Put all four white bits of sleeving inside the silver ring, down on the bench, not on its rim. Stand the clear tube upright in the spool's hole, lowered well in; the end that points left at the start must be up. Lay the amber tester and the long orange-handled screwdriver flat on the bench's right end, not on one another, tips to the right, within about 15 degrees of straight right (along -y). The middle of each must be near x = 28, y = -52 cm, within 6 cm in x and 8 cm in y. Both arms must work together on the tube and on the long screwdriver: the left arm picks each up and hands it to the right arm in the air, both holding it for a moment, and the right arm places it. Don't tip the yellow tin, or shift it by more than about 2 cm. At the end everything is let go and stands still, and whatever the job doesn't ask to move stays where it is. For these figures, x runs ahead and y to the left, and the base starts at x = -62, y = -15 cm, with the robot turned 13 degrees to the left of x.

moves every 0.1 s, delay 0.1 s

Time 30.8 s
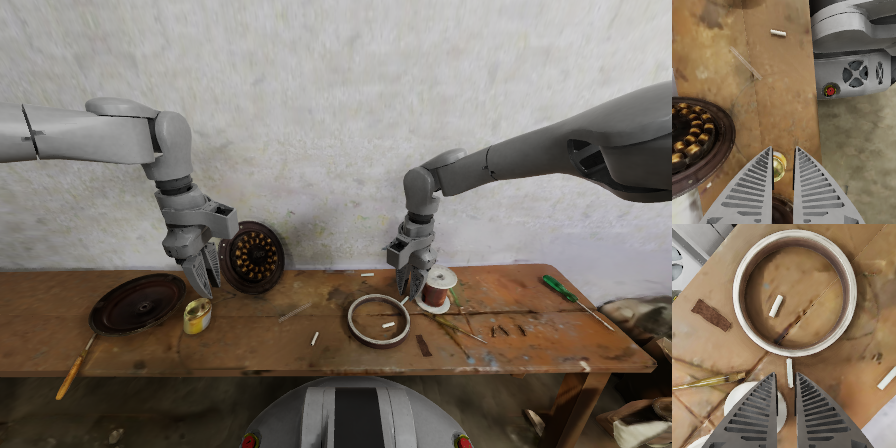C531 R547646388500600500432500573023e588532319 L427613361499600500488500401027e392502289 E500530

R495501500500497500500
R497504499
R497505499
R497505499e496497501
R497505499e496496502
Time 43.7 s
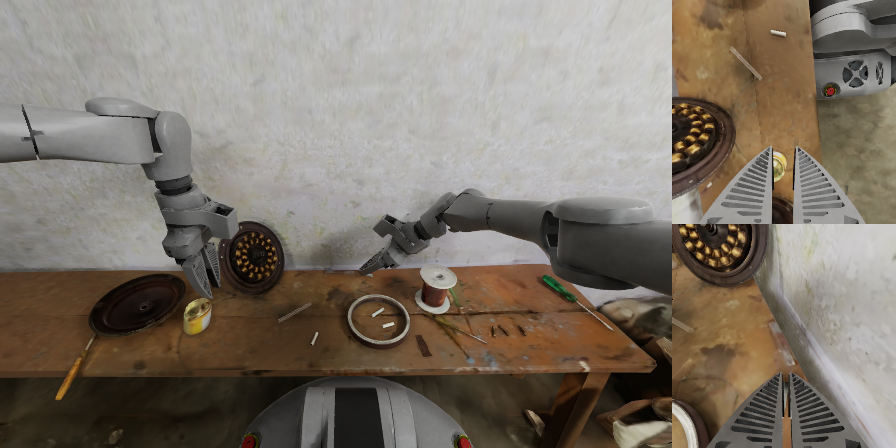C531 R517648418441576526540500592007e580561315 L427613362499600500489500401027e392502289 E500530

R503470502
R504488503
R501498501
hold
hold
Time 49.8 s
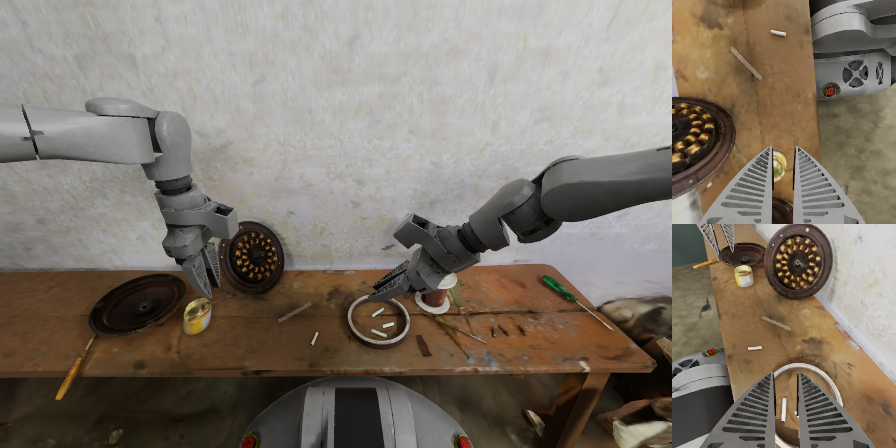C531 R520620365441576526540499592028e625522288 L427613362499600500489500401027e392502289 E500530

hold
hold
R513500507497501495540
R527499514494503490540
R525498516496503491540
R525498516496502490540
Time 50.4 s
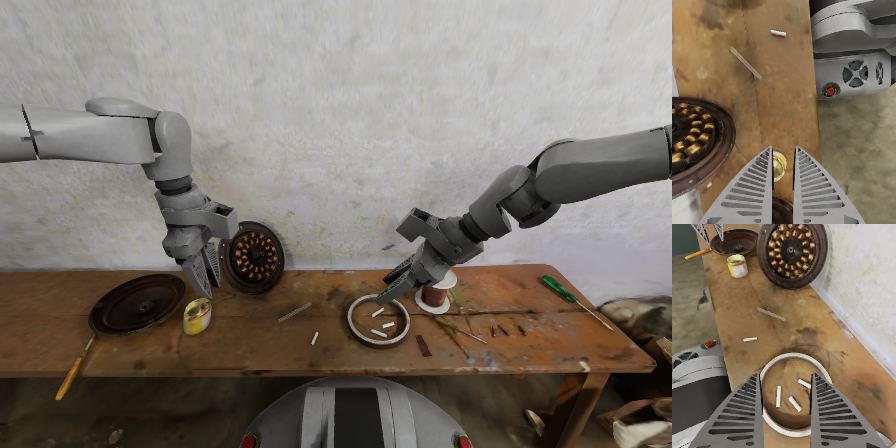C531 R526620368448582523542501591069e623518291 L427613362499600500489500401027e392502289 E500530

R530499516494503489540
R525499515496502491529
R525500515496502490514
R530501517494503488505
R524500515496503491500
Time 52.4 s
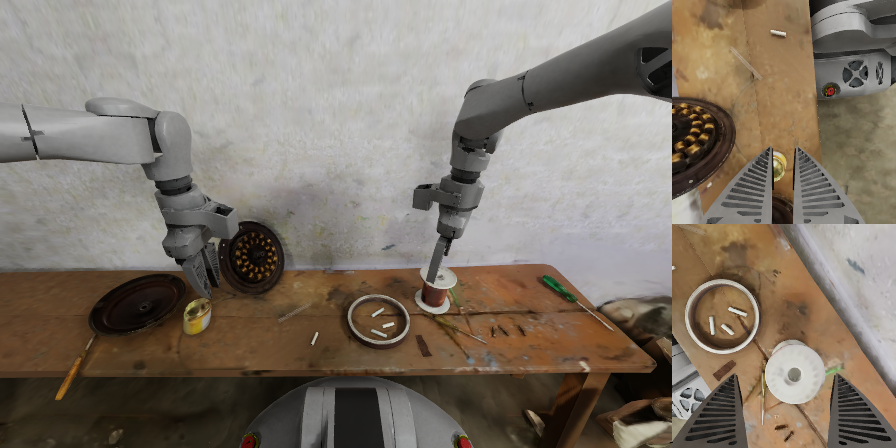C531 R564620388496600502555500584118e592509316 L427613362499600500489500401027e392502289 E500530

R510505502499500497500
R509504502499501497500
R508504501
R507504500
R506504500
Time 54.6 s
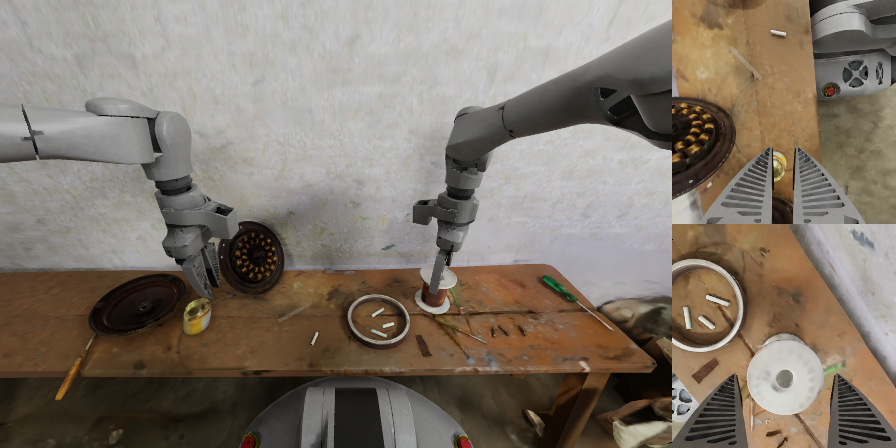C531 R568631389501600501556499583118e589516318 L427613362499600500489500401027e392502289 E500530

R494503501
R494504502
R494504501
R494502501500500501468
R494500501500500501468
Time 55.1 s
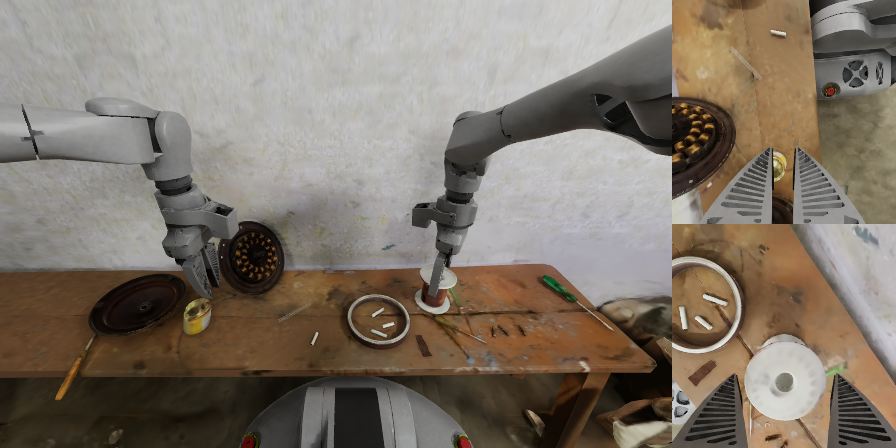C531 R568633389501600501556499583111e589518319 L427613362499600500489500401027e392502289 E500530

R494500501500500501482
R495500501500500501482
R495500501500500501482
R495500501
R495500500
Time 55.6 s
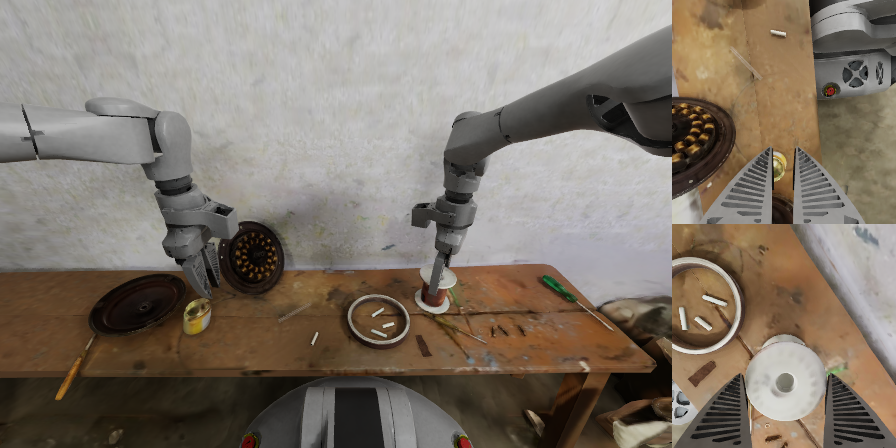C531 R568633390501600500556499583104e589518319 L427613362499600500489500401027e392502289 E500530

R495500500
R495500500
R495499500
R495500500
R495500500
R495498500
R496496500
R497494500
R498492501
R498493502
R499494503
R499495503
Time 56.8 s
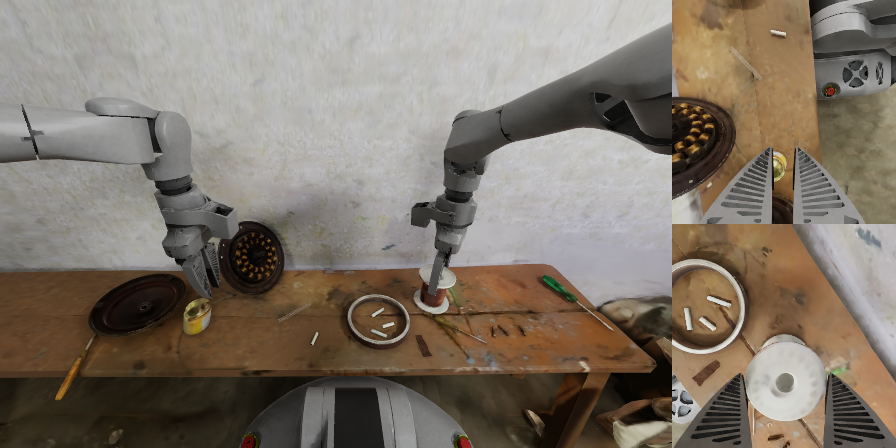C531 R567633389500600500555500583104e589517319 L427613362499600500489500401027e392502289 E500530

R499496503
R499496503
R499496503
R500497502
R500498501
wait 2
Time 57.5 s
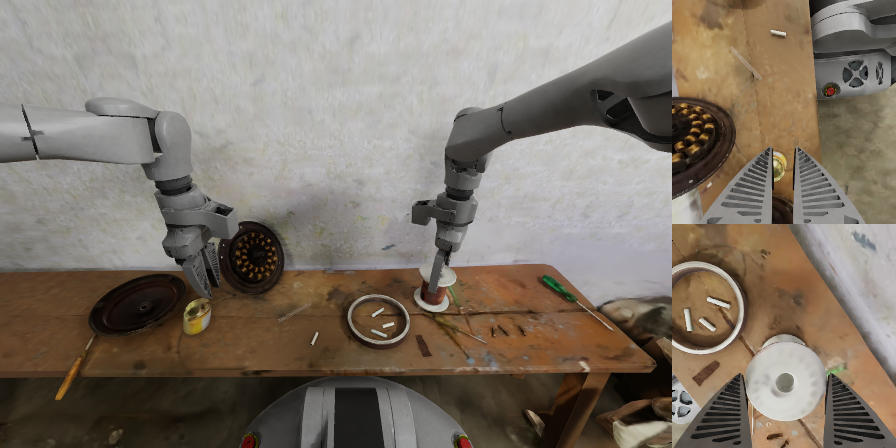C531 R567632389500600500556500583104e589517318 L427613362499600500489500401027e392502289 E500530

R506500501
R512499501
R510500501
R509501501
R508502500
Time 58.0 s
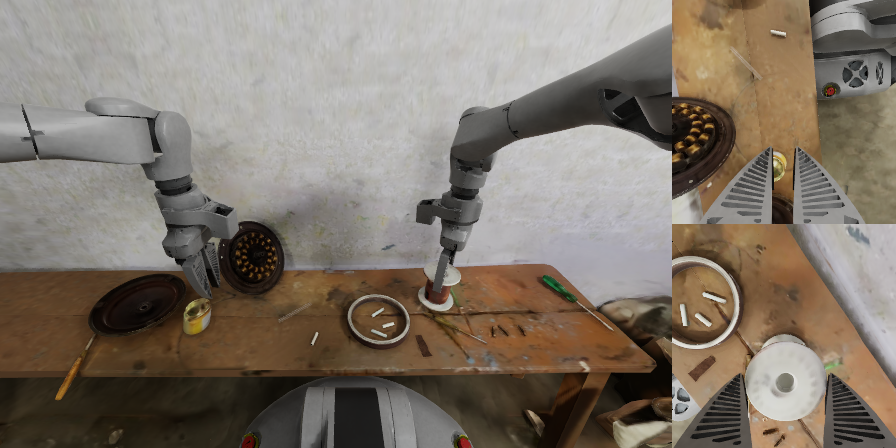C531 R570631390500600500556499583104e590517318 L427613362499600500489500401027e392502289 E500530

R510502501
R508501501
R505501501
R505503500
R504504500
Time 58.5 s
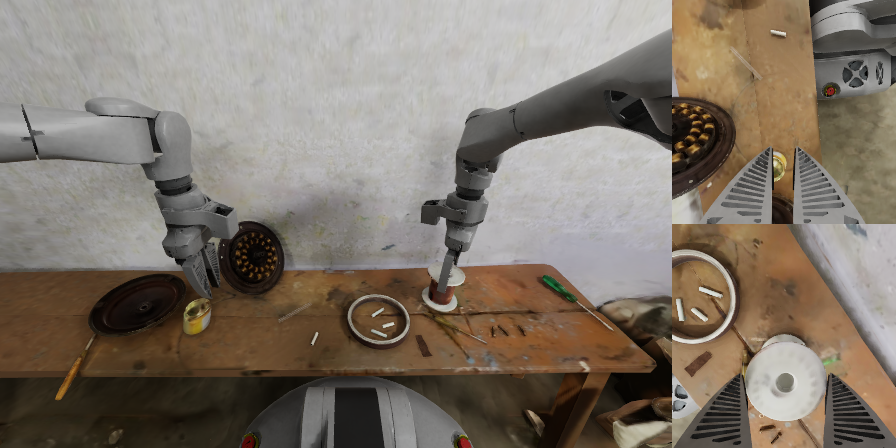C531 R573632390500600500556500583104e592517317 L427613362499600500489500401027e392502289 E500530

R504504500
R503505500
R502506500
R502505500
R502504500
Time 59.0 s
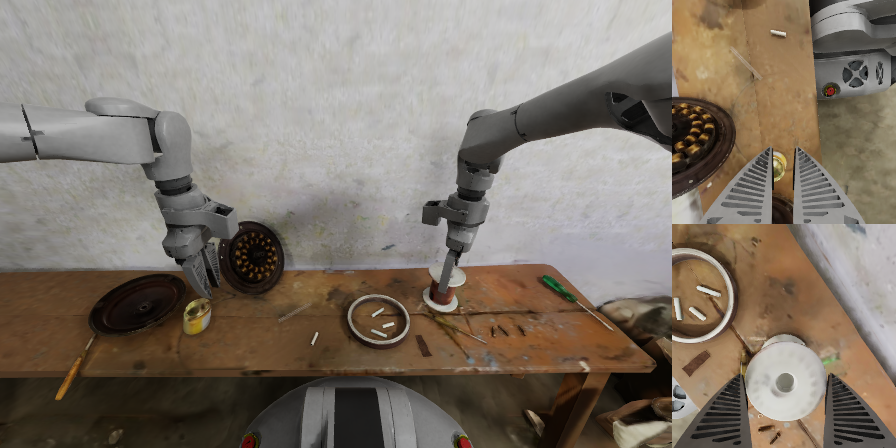C531 R574632390500600500556500583104e592517317 L427613362499600500489500401027e392502289 E500530

R501503500
R501503500
R501503500
hold
hold
hold
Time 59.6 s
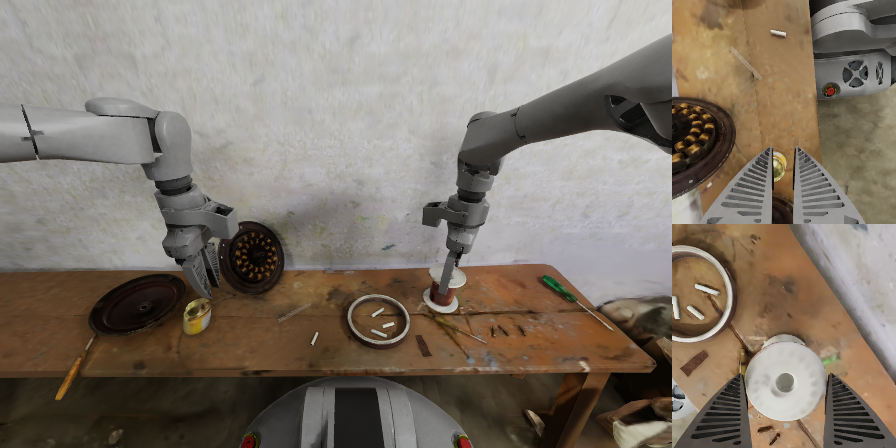C531 R574633390500600501556500583104e592518317 L427613362499600500489500401027e392502289 E500530

hold
R502500499
R505501498
R504501498
R503502499
R503502499499500500516
R502501499499500500516
R501501498500500500515
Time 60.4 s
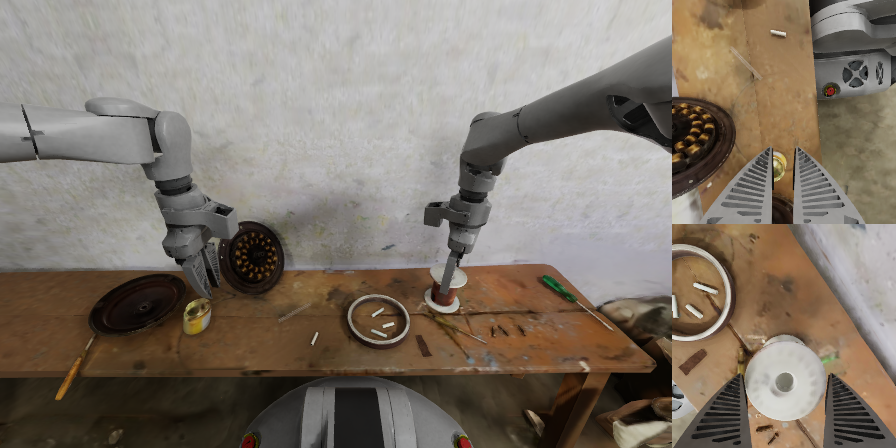C531 R575633390500600501555500583110e593518317 L427613362499600500489500401027e392502289 E500530

R499503496
R499495498
R499487500
R500474500
R501464499
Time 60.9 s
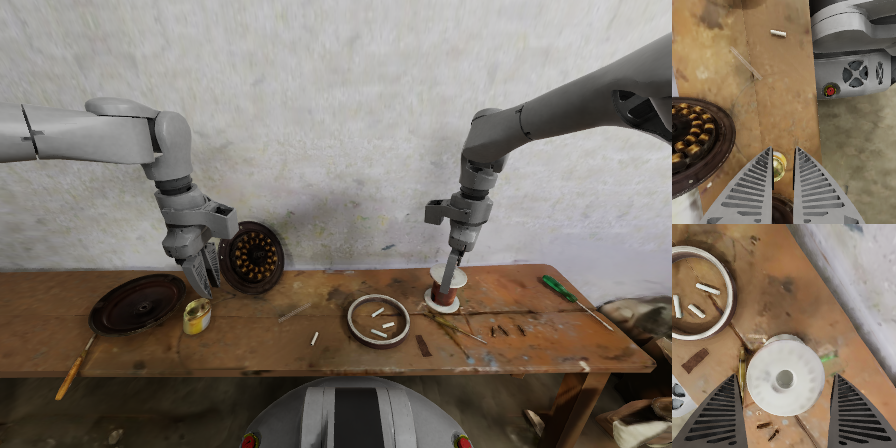C531 R575630390499600501555500583118e594516316 L427613362499600500489500401027e392502289 E500530

R499474488502501502460
R496488475504502504460
R494496467504503506460
R493496471504503506460
R494497476503502506463
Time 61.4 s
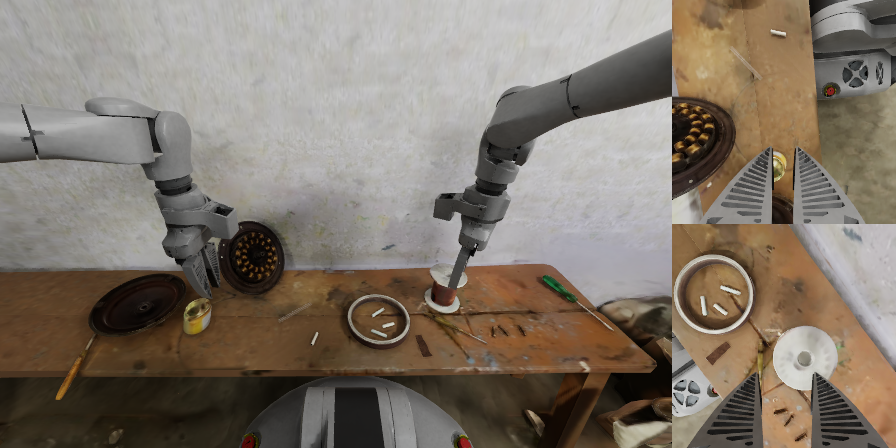C531 R574624380495600505558499582055e604507308 L427613362499600500489500401027e392502289 E500530

R494497484502501504486
R495499488502501503500
R497501488502501503500
R498501488501501503500
R497501490501501502500
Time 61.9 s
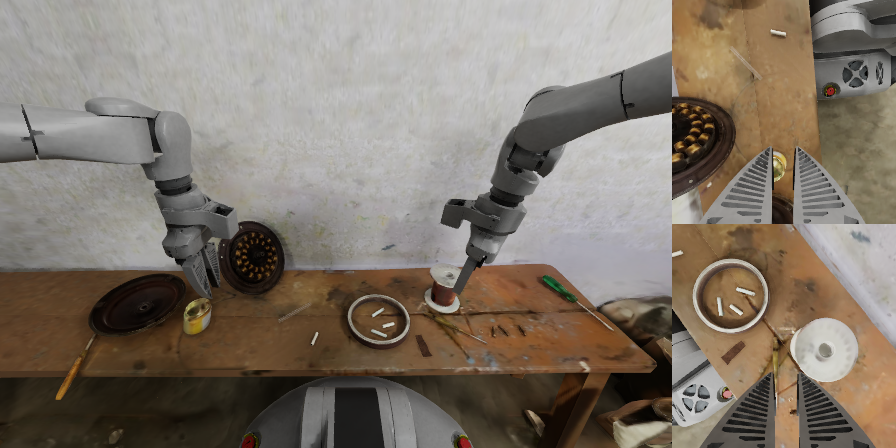C531 R573623372489599508559500580029e613506300 L427613362499600500489500401027e392502289 E500530

R497500493
R498501493501501501500
R499501494
R499501494500501502500
R499500494
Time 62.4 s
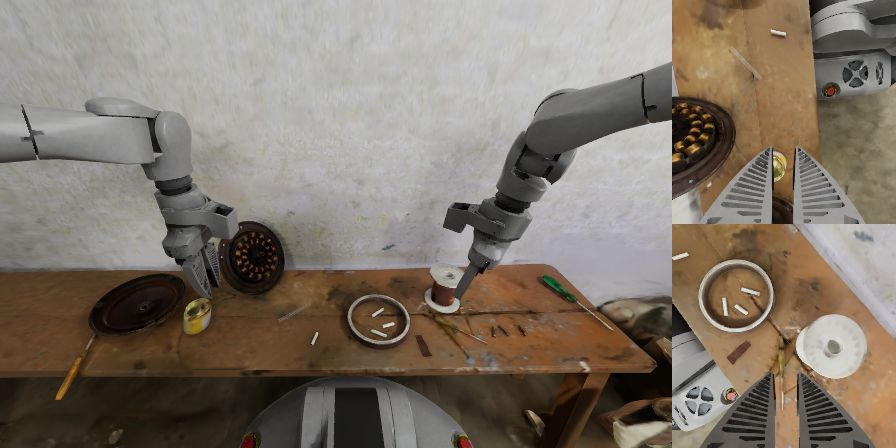C531 R572624369487599510561499580029e616507297 L427613362499600500489500401027e392502289 E500530

R499500495
R498500497
R499500498
hold
hold
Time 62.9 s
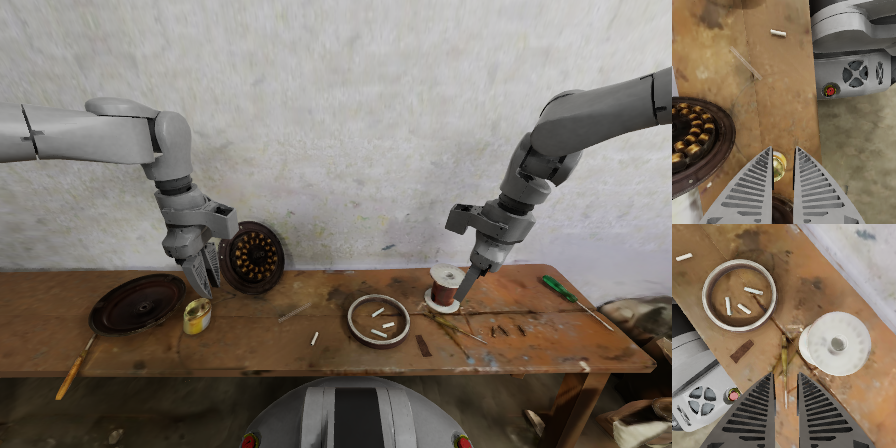C531 R571624367486599510561500579029e617508296 L427613362499600500489500401027e392502289 E500530

hold
R499513501e502508501
R497540502501499500500e500523508
R494562502e499536512
R494556497e498533510
R497530496e499518505
R498509500
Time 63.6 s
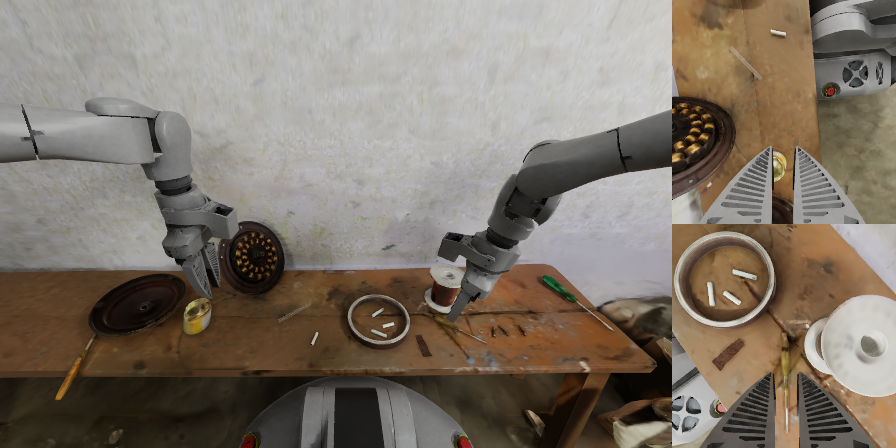C531 R571643367487599511560500580029e617517299 L427613362499600500489500401027e392502289 E500530

R498500504
R498499503
R498499503
R498499503
R498500502
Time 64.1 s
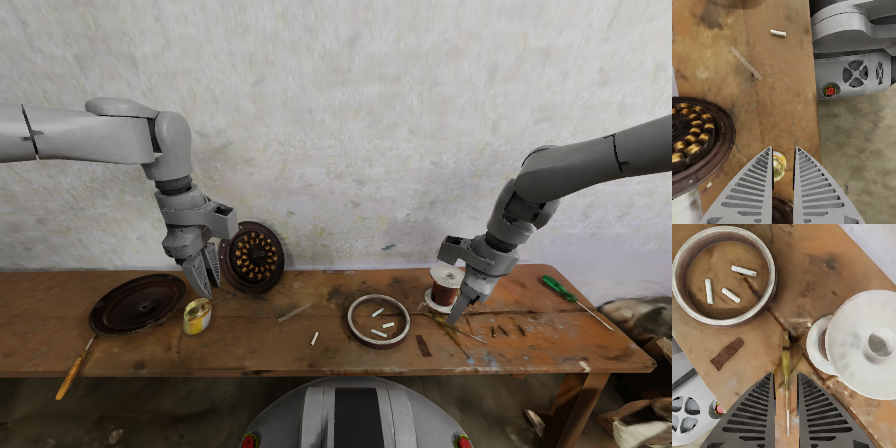C531 R571644367487599511560500580029e617519299 L427613362499600500489500401027e392502289 E500530

hold
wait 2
R500510501
R500519501
R501518500
R500512499
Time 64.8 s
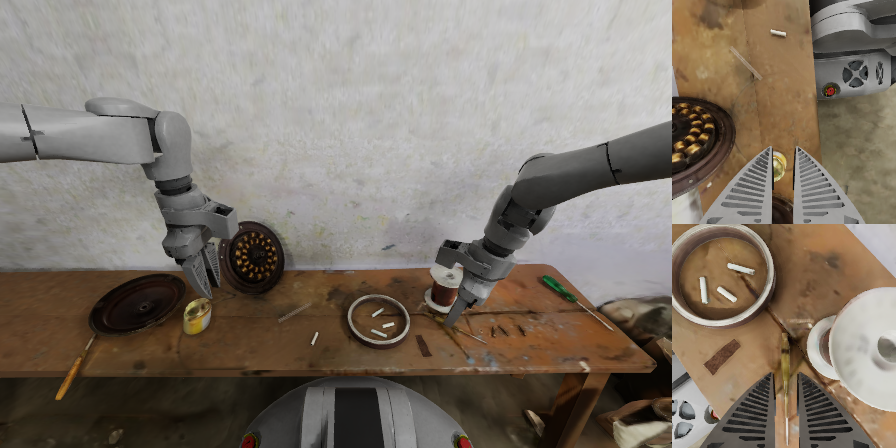C531 R570648368486598511560500580029e617521300 L427613362499600500489500401027e392502289 E500530

R500507500
R500505500
R500503501
R500502501
R500501501500499500471
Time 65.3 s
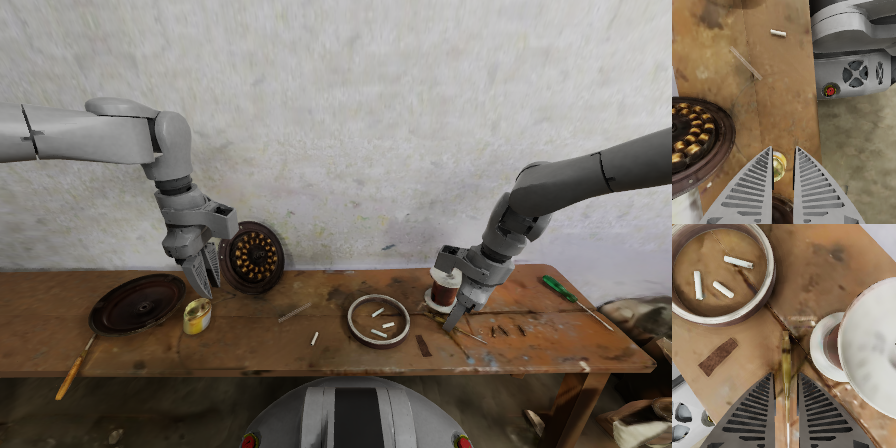C531 R570651368486598511560500580029e616522300 L427613362499600500489500401027e392502289 E500530

R500501501500499500471
R500501499500500500489
R501501499500500500490
R500501498499500500490
R500501498499500500490
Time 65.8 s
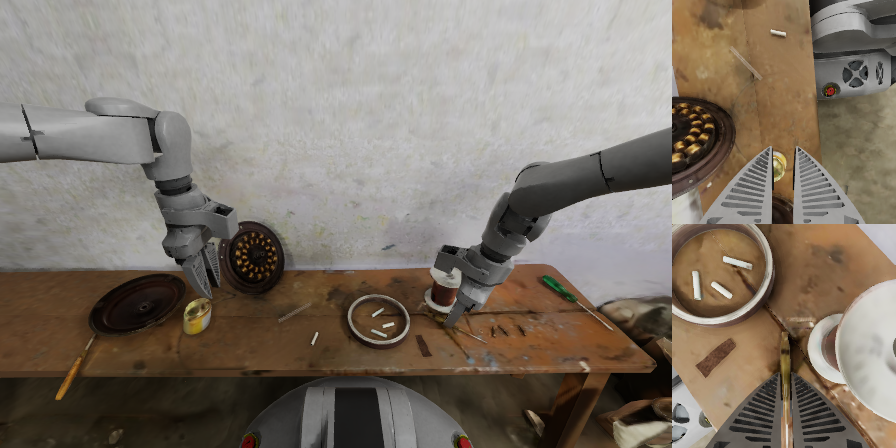C531 R570651368486598511560499580010e616522300 L427613362499600500489500401027e392502289 E500530

R501496499
R501492499
R501475500
R500460500
R500466501500493500490
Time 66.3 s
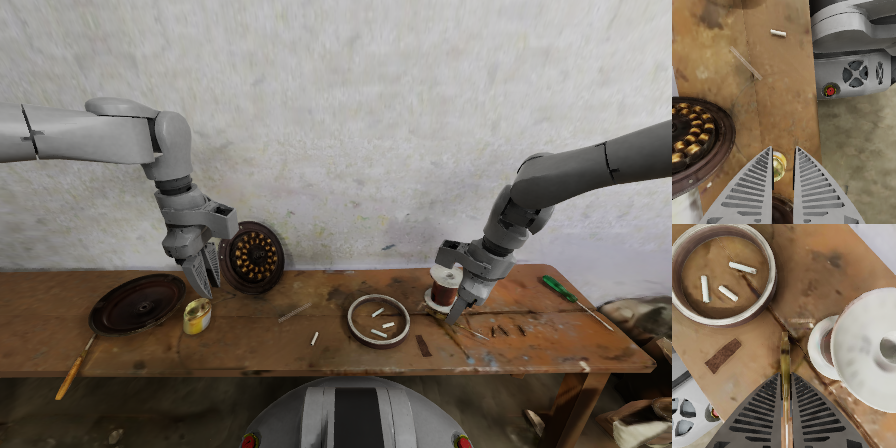C531 R570645368486599510559500580010e617520300 L427613362499600500489500401027e392502289 E500530

R501478501501485500490
R501485501501482500490
R498485502500482501490
R499485502500482500490
R501485503501482500490
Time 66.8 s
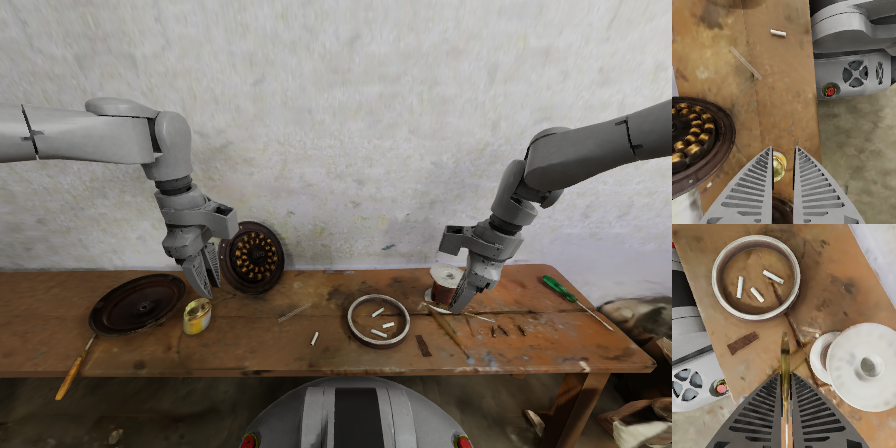C531 R570635367484598506536501593010e617513298 L427613362499600500489500401027e392502289 E500530

R500485503501482500490
R500486503501482500490
R501486502500482500490
R501486502500482500490
R501486502501482500490
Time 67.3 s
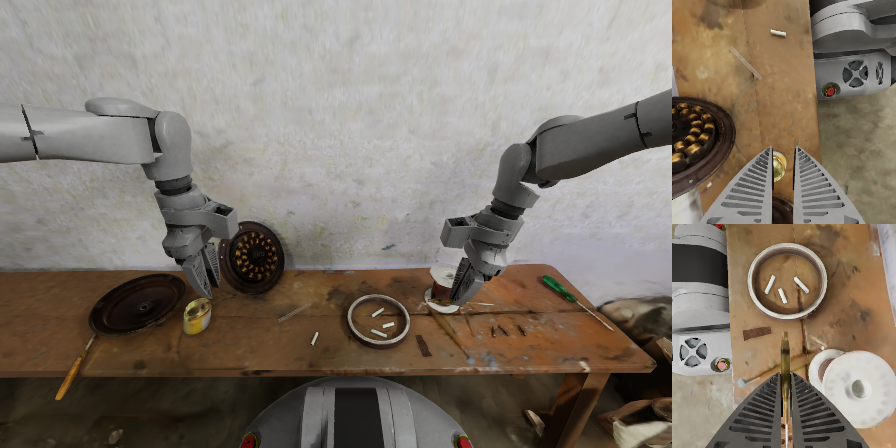C531 R569629367482598500505500600010e617510297 L427613362499600500489500401027e392502289 E500530

R502486501501481500490
R502486501500481500490
R502487502500482499490
R501487502500482499490
R500487501500482500490
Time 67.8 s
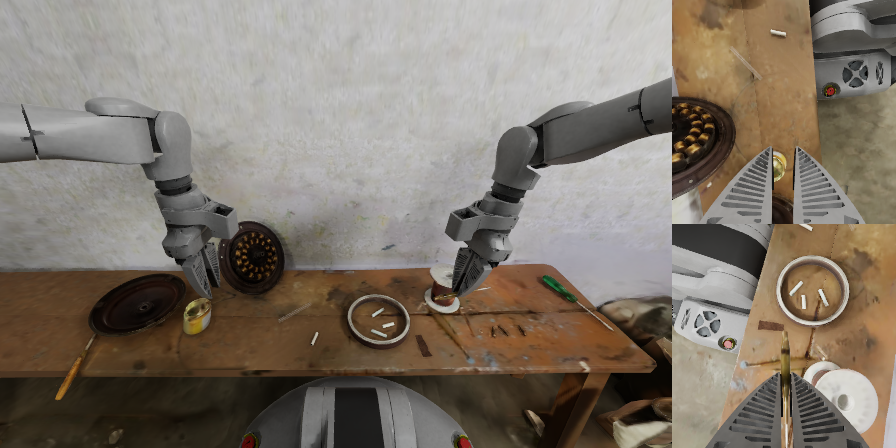C531 R570622367483598495472500596010e616508298 L427613362499600500489500401027e392502289 E500530

R500492501500489500490
R500498501500496500490
hold
hold
R507502504500502500490e502503499
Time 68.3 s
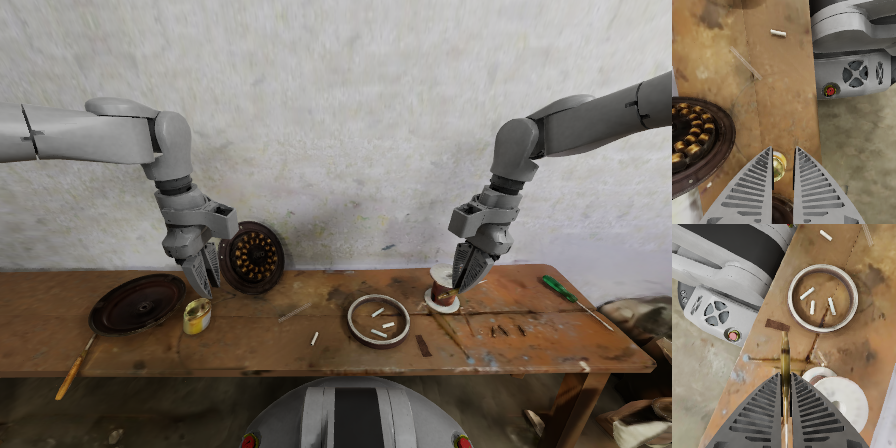C531 R570620367484598493460500592010e615509298 L427613362499600500489500401027e392502289 E500530

R527510511500509502490e508511495
R556521516500518503490e516522489
R584534513500526503490e521531482
R605542503499530502490e523536477
R616544488499531500490e522536474
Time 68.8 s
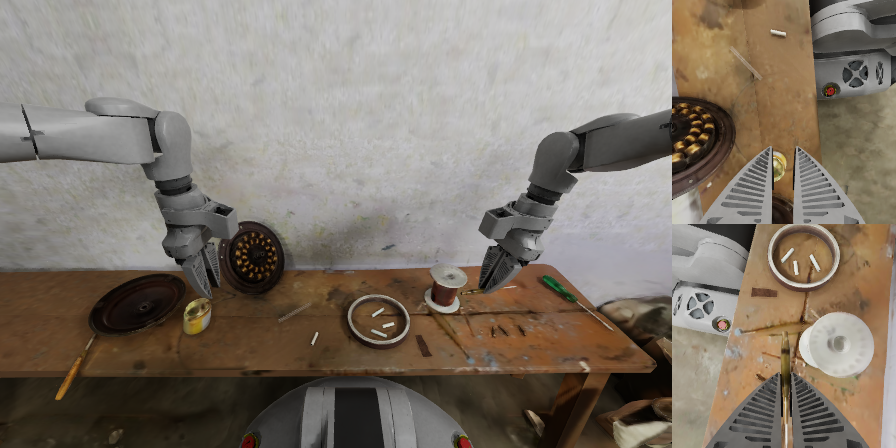C531 R595628374479598499486498599010e621517294 L427613362499600500489500401027e392502289 E500530

R614542474498528498490e519532473
R595534469498523498490e514525477
R562522474499514498490e509516484
R527511486499506499490e504506492
R507504496
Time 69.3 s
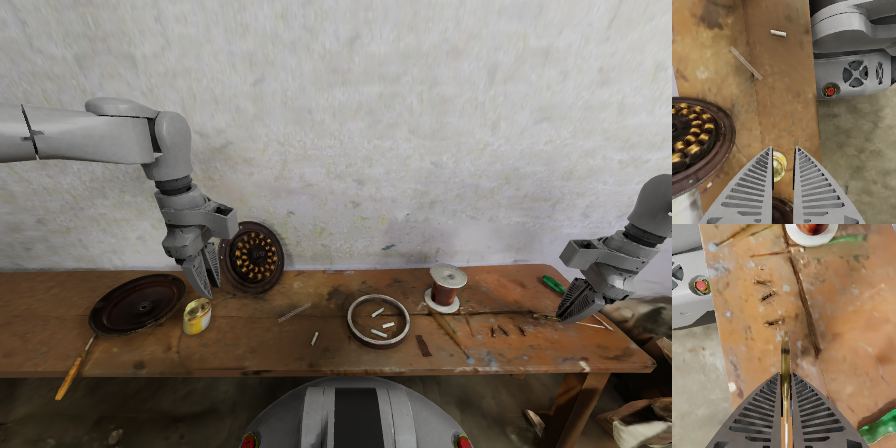C531 R638643364483598504522500597010e628529284 L427613362499600500489500401027e392502289 E500530

R501502499
R500501498
R501501498
hold
hold
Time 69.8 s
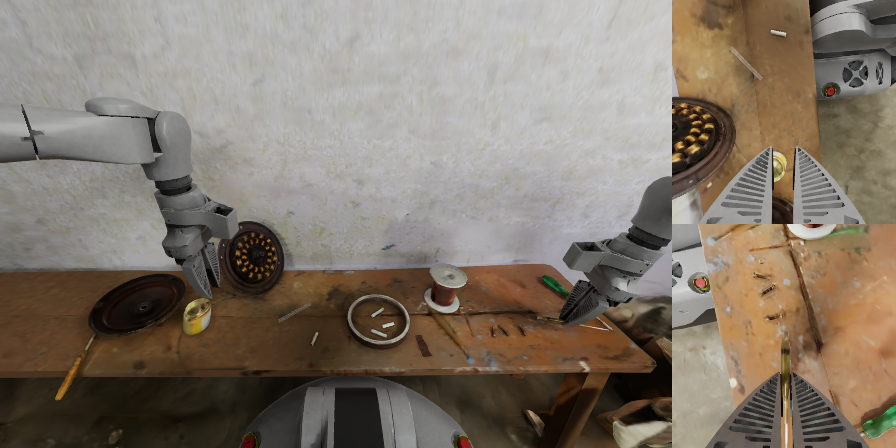C531 R639644363483598504523500597010e628530284 L427613362499600500489500401027e392502289 E500530

hold
R500511500
R500521500
R499519500
R498512501
R498504503501500500518
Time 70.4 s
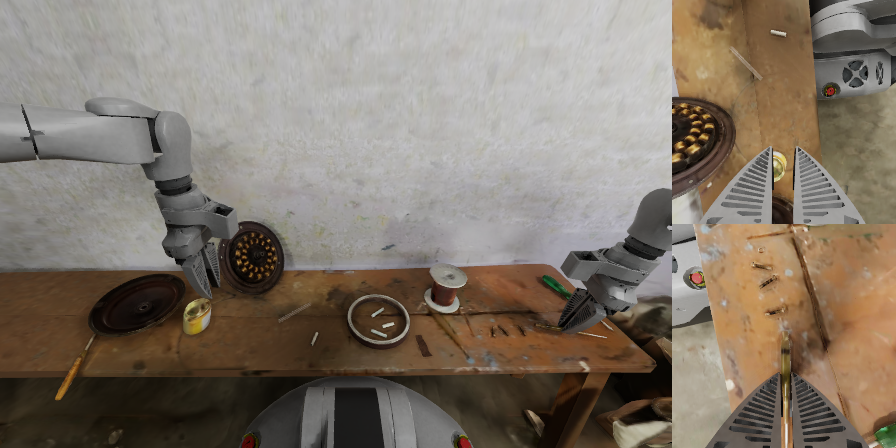C531 R639650362483598503524501597010e627532285 L427613362499600500489500401027e392502289 E500530

R498501503501500500518
R499500502500500500516
R501500502
R500495502
R498490501
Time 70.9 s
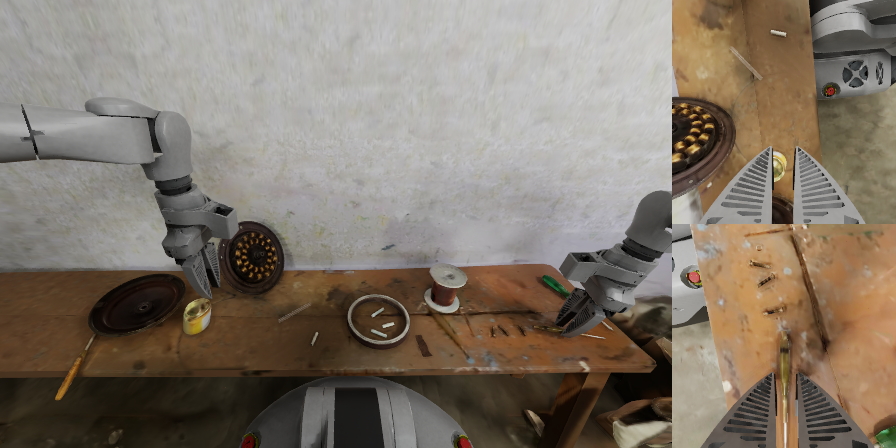C531 R639650363483598504524500597026e627532285 L427613362499600500489500401027e392502289 E500530

R500475502
R502464500
R502465502501500500510
R501472502501500500510
R502485500500500499506
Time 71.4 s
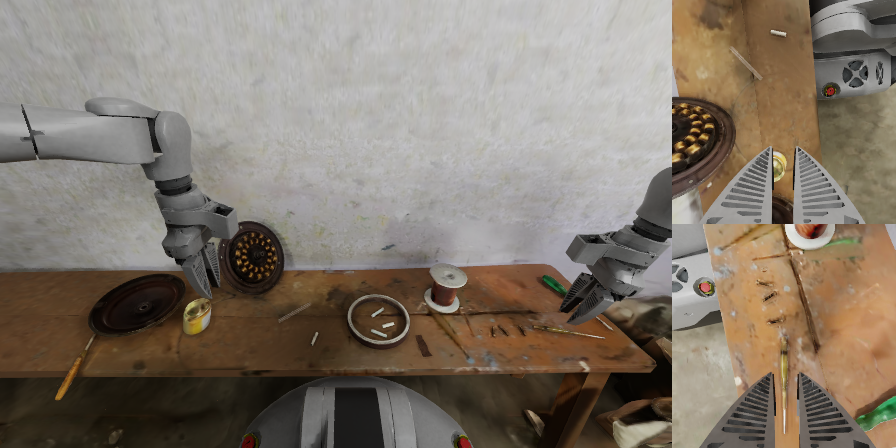C531 R638637363482598504523500597033e628527283 L427613362499600500489500401027e392502289 E500530

R502494500
R502500499
R502501498
R502501498
R502501498
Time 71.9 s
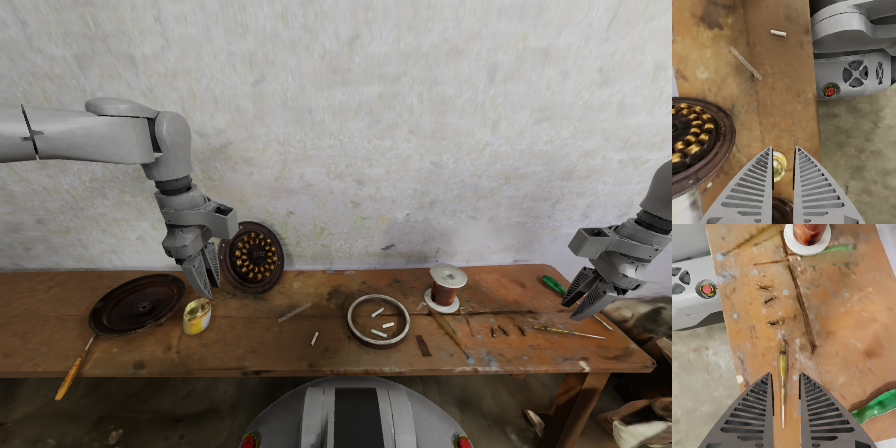C531 R638635363483598504523500597034e629525282 L427613362499600500489500401027e392502289 E500530

hold
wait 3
L498501500499498499500e500500500
L494505499498493497500e499501500
L487512497497486495500e498502499
L479516497496479494500e497503498
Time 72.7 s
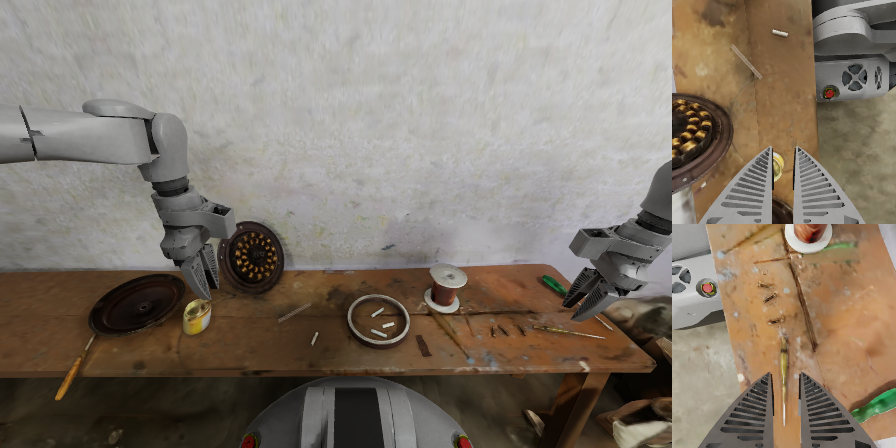C531 R639635363483599504523500597034e629525282 L426615361502600498495498400027e391502289 E500530

L471518497495473493500e497504497
L463521496495468493500e496504496
L455523494495463493500e495505495
L448523492495459494500e495505494
L440523489495457496500e495506494
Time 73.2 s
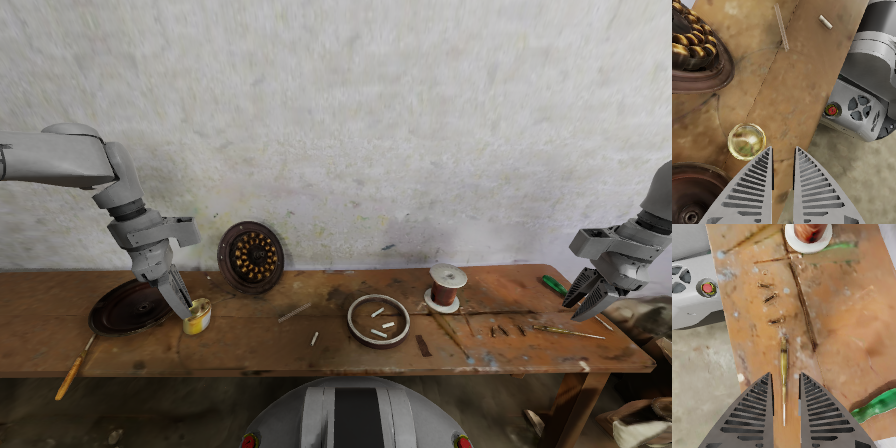C531 R639635363483599504523500597034e629525282 L409626357518598493546486412027e390504288 E500530

L435522484495457497500e494507493
L432521478495457498500e494507493
L431519473495457500500e495507493
L434516470495460501500e495507493
L439512467495463501500e495507493
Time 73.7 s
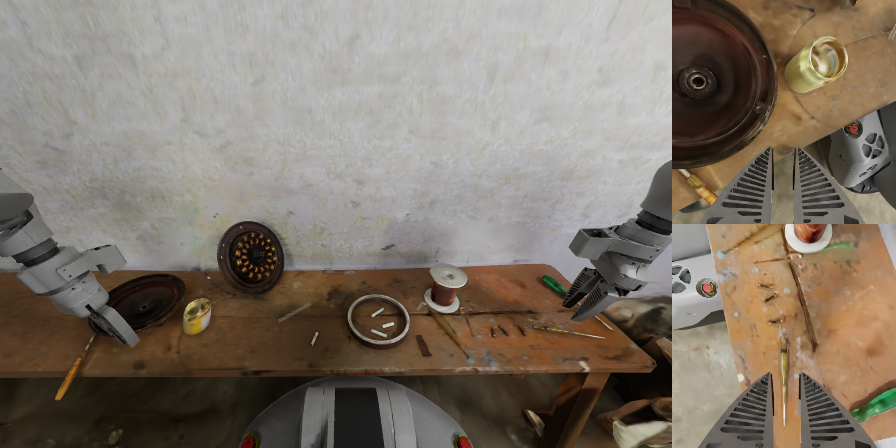C531 R639635363483599504523500597034e629525282 L377638346524597500592477469027e387508284 E500530

L446510465495467501500e496507494
L454507466496472502500e496505494
L464505471497477502500e497504494
L474500482498484501500e498503496
L485500490499490500500e499503499
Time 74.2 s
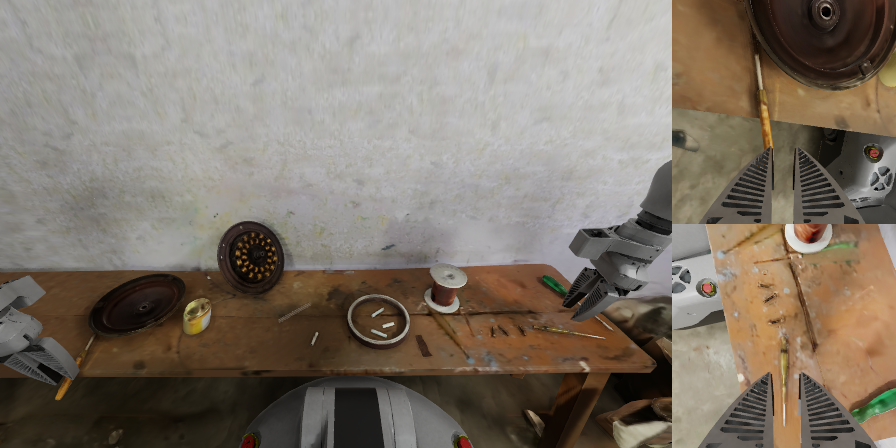C531 R639635363483599504523500597034e629525282 L354643330521598505596479518027e385511282 E500530

L494502492499496500500e499501500
L498501497
L500499502
L501499502
hold
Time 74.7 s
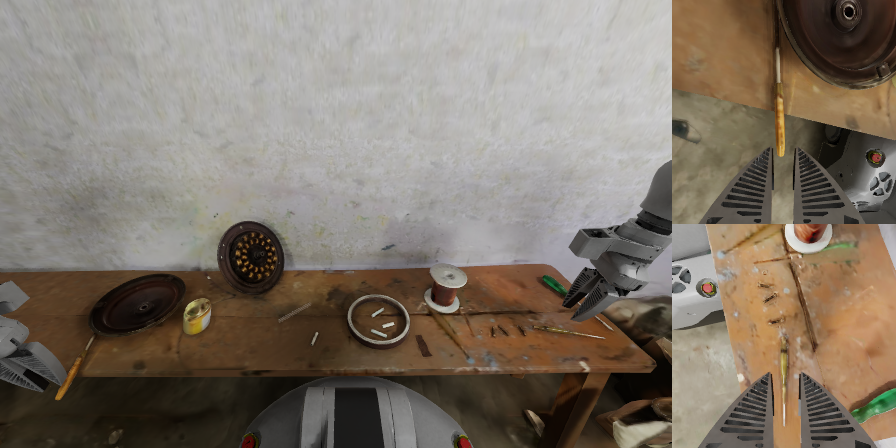C531 R639635363483599504523500597034e629525282 L351643327520598505595479524027e385512282 E500530

hold
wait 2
L501509502500496500500
L502517504500492500500
L499518499499494500500
L497515494
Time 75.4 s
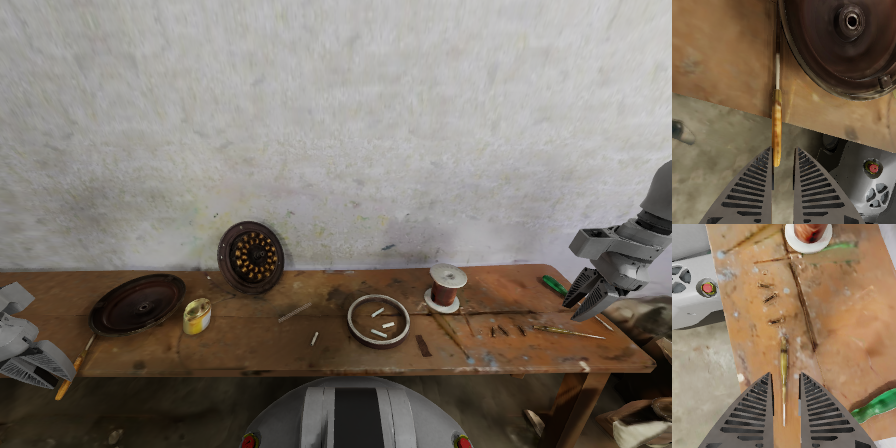C531 R639635363483599504523500597034e629525282 L353646330521598507593478530027e385513282 E500530

L497510498
L499507500
L499505501
L499504502
L499502502
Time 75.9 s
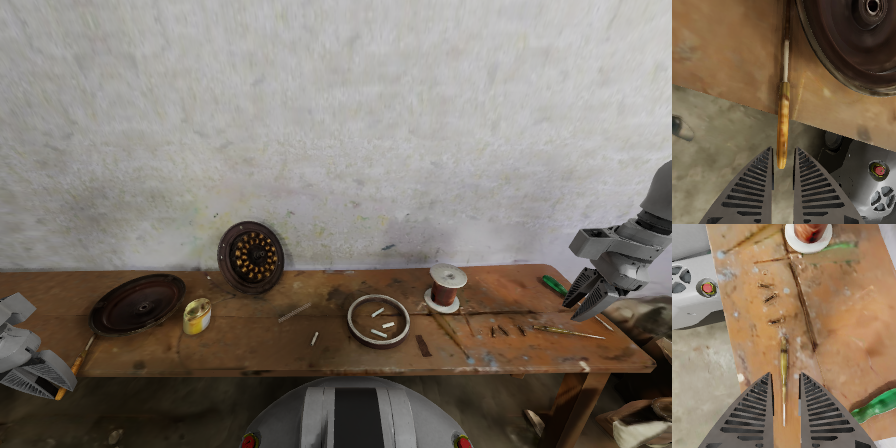C531 R639635363483599504523500597034e629525282 L352651328521598506593478531027e385516284 E500530

L499501502
L499500502500500501473
L499500502500500501473
L500499503500500500487
L501499502500500499487
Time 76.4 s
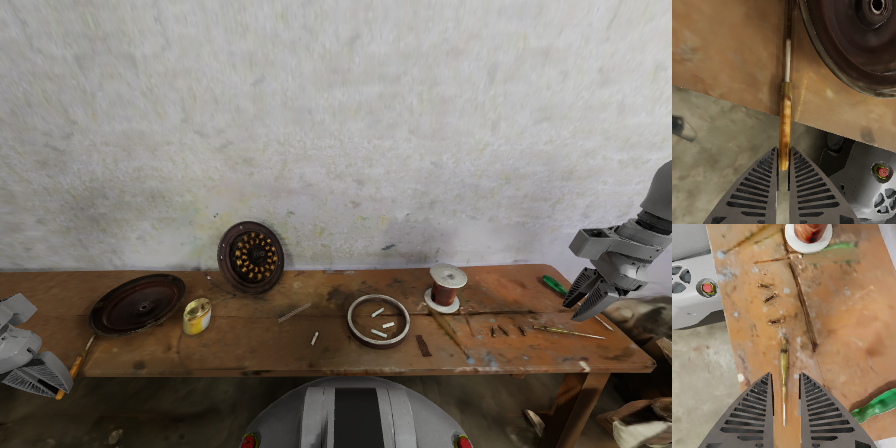C531 R639635363483599504523500597034e629525282 L352651328520598506593479531014e386517285 E500530

L499500500500500500487e498502497
Le497501495
L500502495
L500499498500499500490
L500497501500497500490
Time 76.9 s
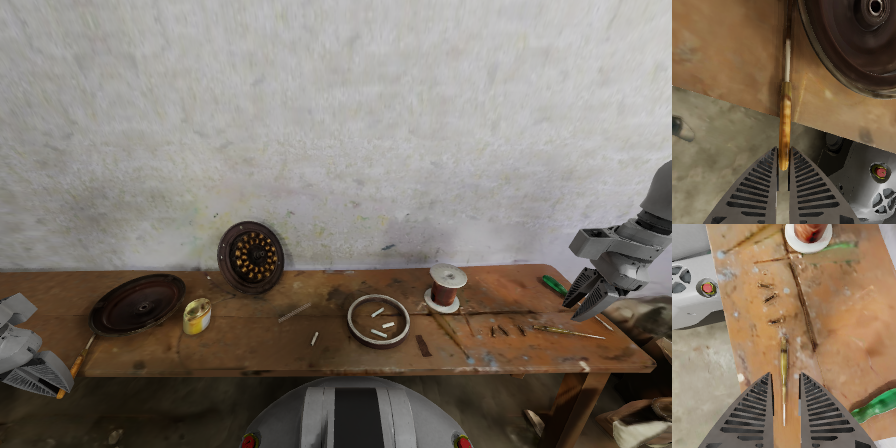C531 R639635363483599504523500597034e629525282 L352651329520598507593479531014e385517284 E500530

L500496501500496500490
L500495502500496500490
L500493503501495500490
L501487504501496500490
L502481504
